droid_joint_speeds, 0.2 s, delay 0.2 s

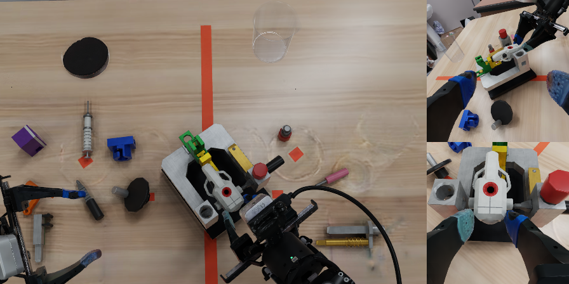R joints -14 26 -29 94 12 6 -9, 258 -44 86, 69 51 -51, 59 -80 -1, 32. L joints -20 -70 66 79 -9 -22 -63, 223 148 197, 27 -95 -16, -93 -21 -30, 69. Camera 129 -4 816, 30 -1 -95, -4 -100 0

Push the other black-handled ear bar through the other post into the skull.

[0.01, 0.01, 0.00, -0.01, 0.01, 0.00, 0.00, 1.00, 0.00, 0.00, 0.00, 0.00, 0.00, 0.00, 0.00, 0.26]
